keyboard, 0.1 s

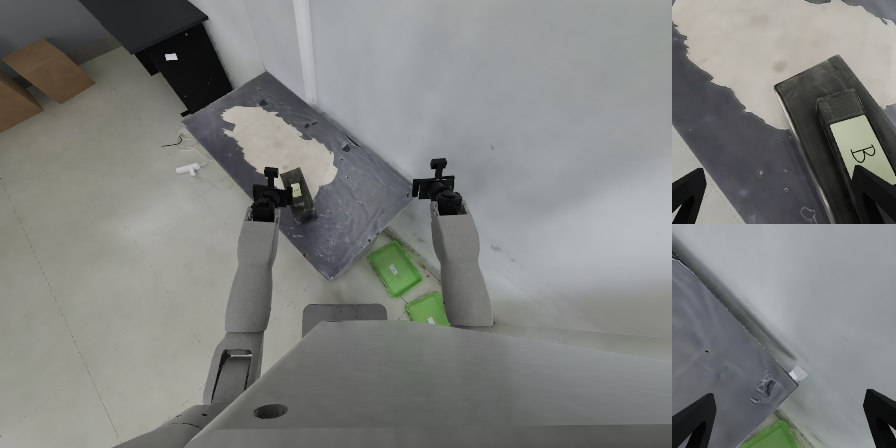R 349 691 447, 9 60 79, 99 -14 0, 89. L -226 720 427, -6 64 77, 99 13 -3, 89. Base. Camera 1636, 1 93 37, 100 -1 0

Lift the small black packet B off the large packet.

R> a3 r1 s6 q2 x1 L> d5 s4 q2
